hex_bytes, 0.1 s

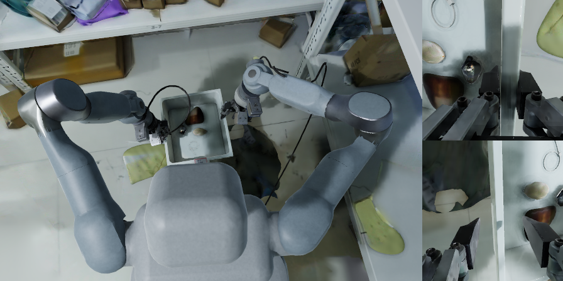R 54 1233 511, -30 95 -4, -94 -31 -16, 47. L -183 1301 468, 32 95 5, -93 33 -15, 12. Camera 1554, -1 95 32, 100 1 0

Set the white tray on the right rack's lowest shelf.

7FD8098B180080080086B800800800800800800FFF
